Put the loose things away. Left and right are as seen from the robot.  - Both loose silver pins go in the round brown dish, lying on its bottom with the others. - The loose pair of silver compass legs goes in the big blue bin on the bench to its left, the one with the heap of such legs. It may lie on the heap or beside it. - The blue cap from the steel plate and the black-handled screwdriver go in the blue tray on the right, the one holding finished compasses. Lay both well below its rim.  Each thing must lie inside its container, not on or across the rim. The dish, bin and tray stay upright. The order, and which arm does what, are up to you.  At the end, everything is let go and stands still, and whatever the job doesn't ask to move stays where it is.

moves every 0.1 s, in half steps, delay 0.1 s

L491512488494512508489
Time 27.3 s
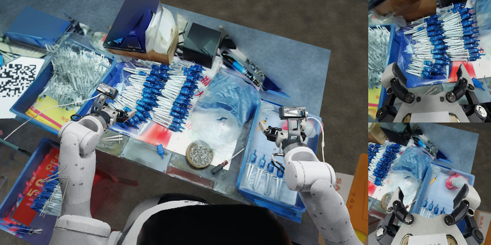C570 R586690323501556583600500499127e619693215 L440717351534557575590501457126e414703230

L484526477488524517489
L473532473485526522482
L475532471485526522488
L475532473485528522483
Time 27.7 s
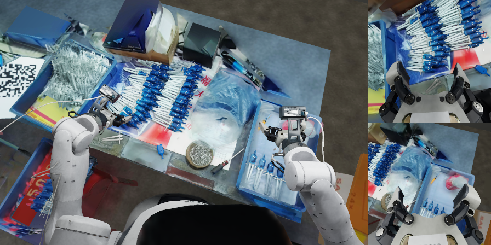C570 R586690323501556583600500499127e619693215 L437722345539568562580508441106e408699232

L477534472484528520488
L477532472485526522482
L477532472485528522488e430438518
L479530472484528520482e425428521
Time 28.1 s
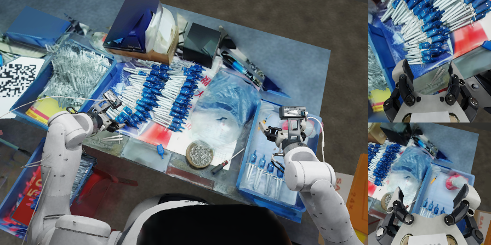C570 R586690323501556583600500499127e619693215 L433728339540579546565511425085e398692235

L472536467483528524488
L476536468483530522482
L477532472482528520488e458438530
L477532472485528522482e456430533
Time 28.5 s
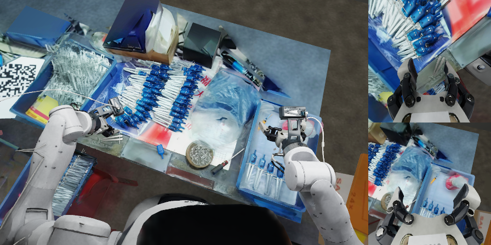C570 R586690323501556583600500499127e619693215 L428734333535590527546509412064e388681240

L474534469485528524488
L485520481491516512493
L489516486492514510488e485462522
L486518485491518512489e482454529
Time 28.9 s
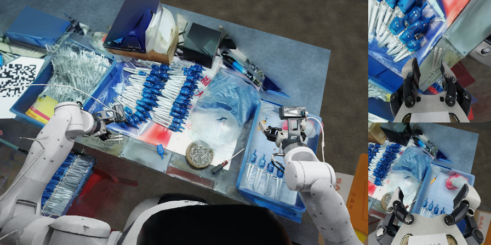C570 R586690323501556583600500499127e619693215 L425739328528595516532506405048e383672245

L481520482489518515493
L491512490494510508500
L494508493495508505489
L492508492495508507489e491470516
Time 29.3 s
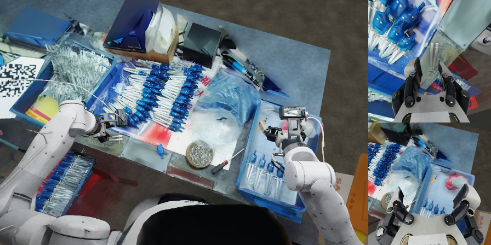C570 R586690323501556583600500499127e619693215 L422741326522597508522503402037e382667249

L492510492495508507494e490466519
L488510491496510509500
L491510490495510507500
L492508492495508505500
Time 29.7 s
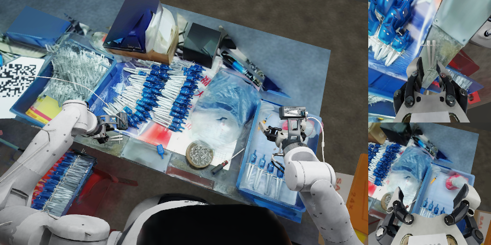C570 R586690323501556583600500499127e619693215 L421743324518598504516501401031e381664251

L495506495497506505500e497480513
L500504498e496480511
L496500499
hold
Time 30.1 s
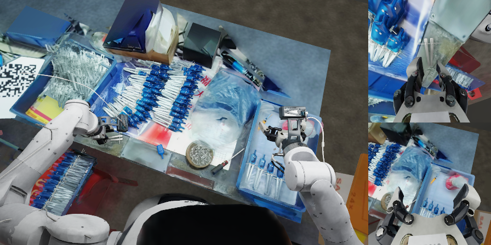C570 R586690323501556583600500499127e619693215 L420744323516599502513500401031e381662253

hold
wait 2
L502506500
L502512500
L502512500
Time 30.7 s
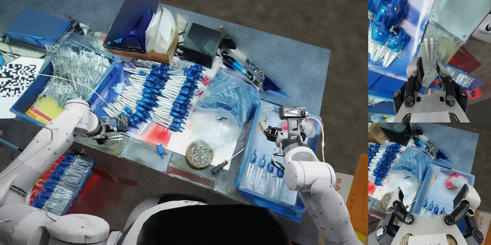C570 R586690323501556583600500499127e619693215 L420745323516599502513500401031e381662253

L502512498e498488509
L502514498e498486511
L496510499
L498510500
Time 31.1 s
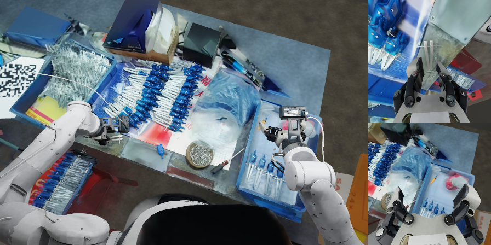C570 R586690323501556583600500499127e619693215 L421747323516599502513500401031e381661254

L500512502
L502512500
L502512500e500488510
L502514498e498486511
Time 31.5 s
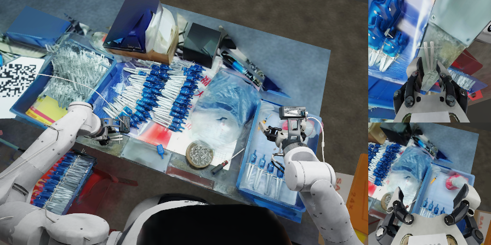C570 R586690323501556583600500499127e619693215 L422749323517599502513500401031e381661254

L496510499
L498508500
L498508502
L500508500
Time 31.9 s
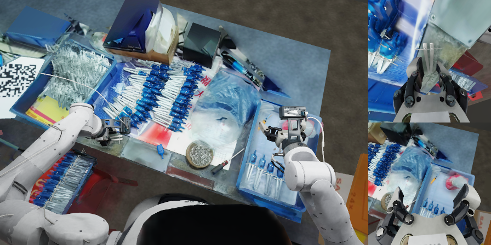C570 R586690323501556583600500499127e619693215 L421751323516599502513500401031e381660255

L500508500e500490508
L500508498e500486510
L500500500
hold
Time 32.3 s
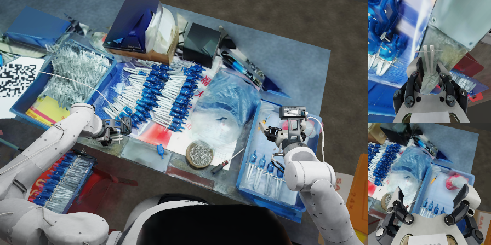C570 R586690323501556583600500499127e619693215 L422751323516599502513500401031e381659256

hold
hold
L500500500500500498469
L500500500500500498469
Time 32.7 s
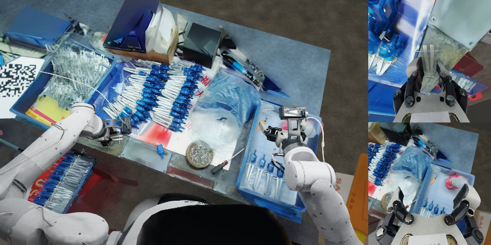C570 R586690323501556583600500499127e619693215 L422751323517599502513500401019e381659257

L498500500500500500482
L496500501500500500482
L464466514500500500482
L432432528
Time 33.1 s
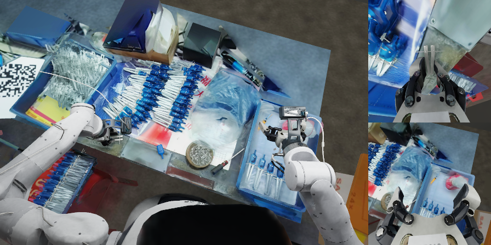C570 R586690323501556583600500499127e619693215 L421750323518598500512498401019e380657256

L445446529
L480482513
hold
hold
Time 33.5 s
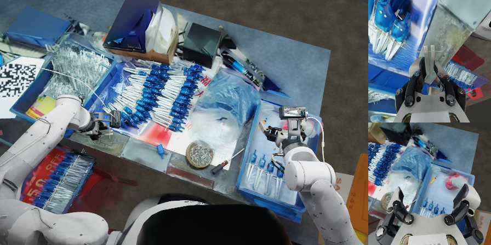C570 R586690323501556583600500499127e619693215 L414743327517599502513500401019e379652256

hold
L474462510500498502490
L447424520503494503490
L430416534505492505490
L438438526506492507490
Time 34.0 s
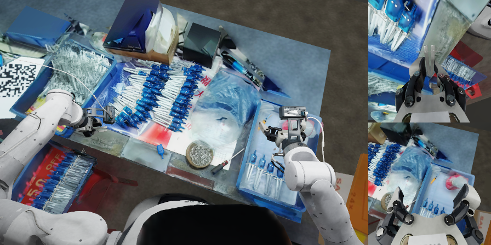C570 R586690323501556583600500499127e619693215 L406732330516599504516502401019e378645256

L455460517500496502490e501444506
L463478517500496502490e505450513
L462486513498500498490e512440524
L439482522498496502490e520422532
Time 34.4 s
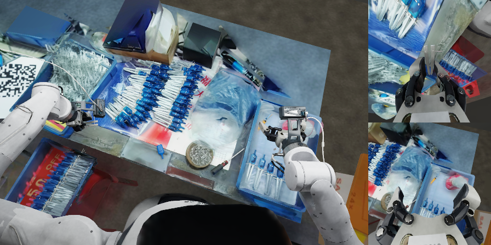C570 R586690323501556583600500499127e619693215 L401728332515599505518502402019e378635257

L414482530501494504490e525422535
L389480534502490508490e526428535
L375480537502486510490e526440535
L383484535502486510490e524460533
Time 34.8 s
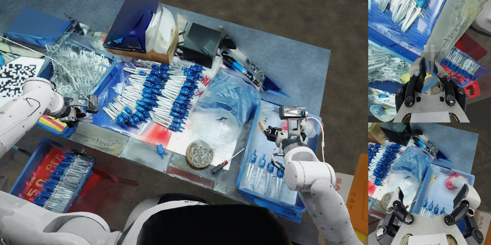C570 R586690323501556583600500499127e619693215 L389726337515599506521503402018e382627264

L410494529502490508490
L428500525501492506490
L437512519501492506490
L446522516501492506490
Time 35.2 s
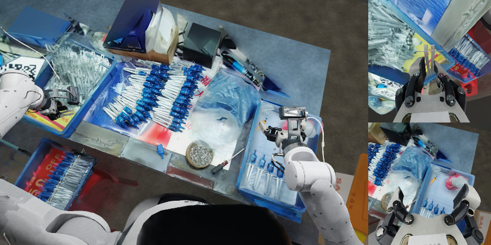C570 R586690323501556583600500499127e619693215 L374726343511599508527505404018e386624270

L462538513501494504490
L474550510501494504490e525516539
L482558502501494504490e525518537
L483554496499496506490
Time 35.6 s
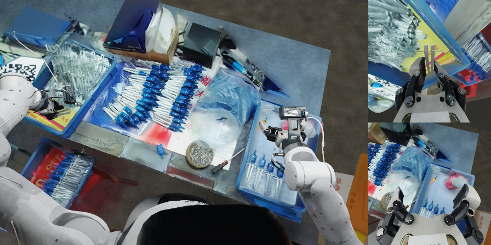C570 R586690323501556583600500499127e619693215 L369735346509599511531508405018e390628276

L487544495
L496524499
L497518503500498502490
L497520505
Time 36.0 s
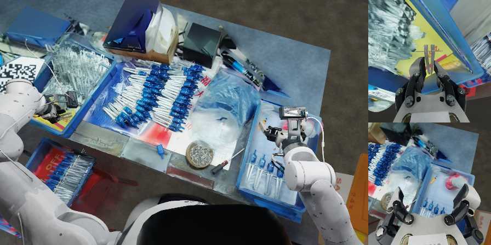C570 R586690323501556583600500499127e619693215 L367741345507599510533508406018e392631280

L497522503500498502490
L498518502
L498514502
L499512504500498500490e514504515
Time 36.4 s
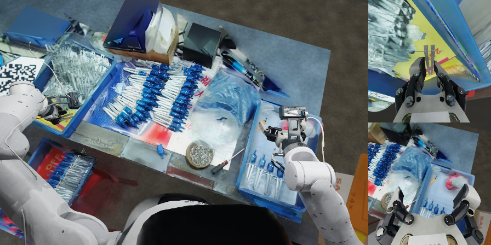C570 R586690323501556583600500499127e619693215 L366745345506599510534508406018e394634281

L499512504e516504515
L492512500
L493510497500498502514
L498504500502498502512
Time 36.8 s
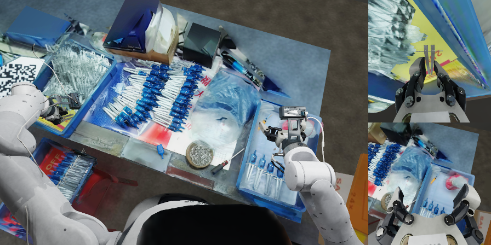C570 R586690323501556583600500499127e619693215 L366748345506599511535508407020e395635283

L500502500500500500510
hold
hold
hold
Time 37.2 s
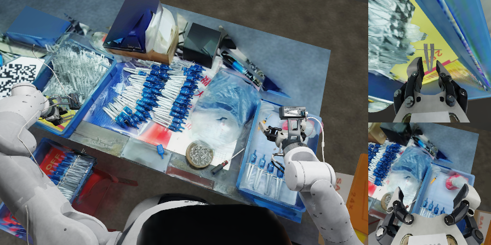C570 R586690323501556583600500499127e619693215 L366748345506599511535508407030e395634283

hold
L504468499
L507438494500502500500
L529414491502512498500
L552408486499522494500
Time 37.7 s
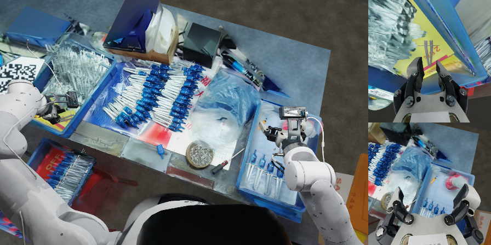C570 R586690323501556583600500499127e619693215 L367738343505599509531507405030e392627279

L569418486498526492500
L571432486499526494500
L572462482497526495500
L572486482499526494500e517462502
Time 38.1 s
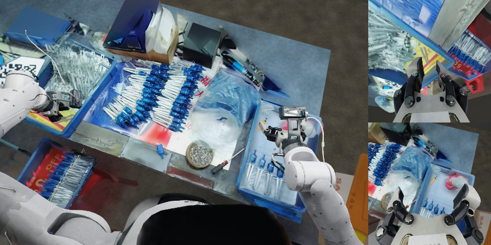C570 R586690323501556583600500499127e619693215 L381724340510599506512504401030e390617272

L571504478497528495500e526464515
L564508475493528497500
L566512477495528497500
L569512480497528495500
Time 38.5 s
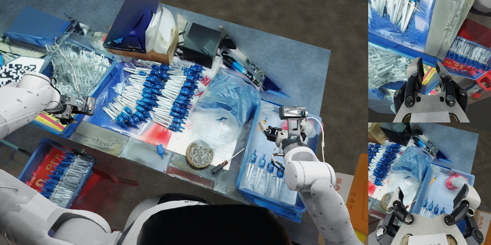C570 R586690323501556583600500499127e619693215 L395726336514599500492501400030e394612274

L573510479497528495500e532478523
L571512480495528495500e540476530
L564512473493528497505
L564514475495528497505
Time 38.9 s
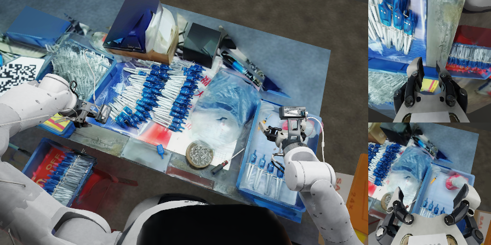C570 R586690323501556583600500499127e619693215 L409728333517598494473499404031e399609278

L571512478497528495500
L571512478497528495500e537490526
L571512478495528495500e539490528
L566514475493528497500
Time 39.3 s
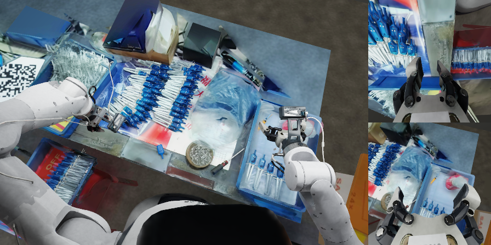C570 R586690323501556583600500499127e619693215 L424730329518598488454498411034e405608282

L568514476495528497500
L571512478497528495500
L571512478497528495500
L570512476495528497500
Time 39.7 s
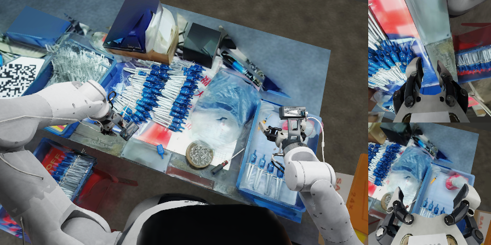C570 R586690323501556583600500499127e619693215 L437733325518597482437497423034e411608287

L570512476495528495505
L571512478495528495505
L569514478495528495500
L571512478497530495500
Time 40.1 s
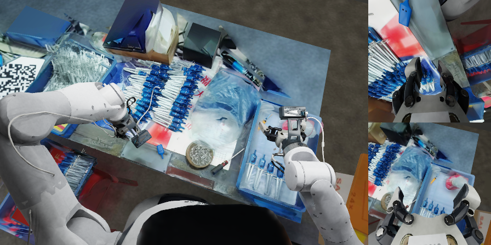C570 R586690323501556583600500499127e619693215 L452736320516596475422497437039e419609292

L569512478497528497500
L569512478495528497500
L542508486497516497500e515516511
L535506492499514496500e508516508
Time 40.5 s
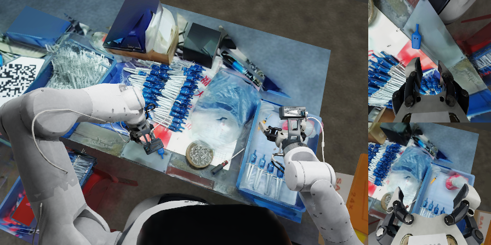C570 R586690323501556583600500499127e619693215 L464738317513595470412497452039e427612296

L539508489497516497500
L544508488497516497500
L525506494500510498500
L516510496500508498500
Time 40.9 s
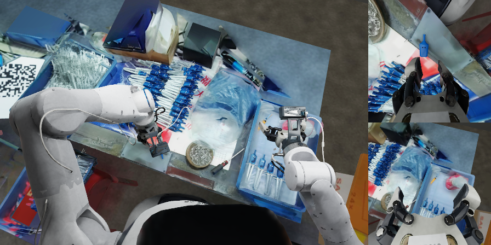C570 R586690323501556583600500499127e619693215 L471739315512594468408498461039e431614298

L516514496500508498500
L515514494498508498500
L514512497498508498500
L510510500
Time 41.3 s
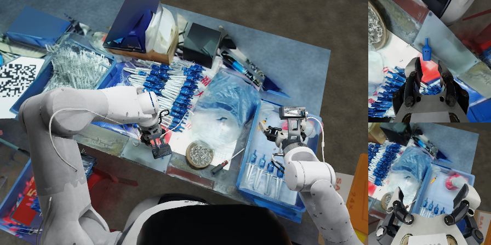C570 R586690323501556583600500499127e619693215 L473742314511593466406498466039e434616299

L510510498500504500500
L510510498500506498500
L512510497500506498500
L506506499
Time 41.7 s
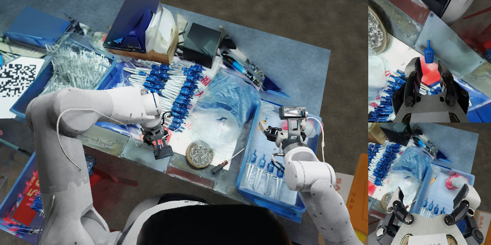C570 R586690323501556583600500499127e619693215 L475744313510593465405499469039e435618300

L504502499
hold
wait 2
L501520494
L501538487
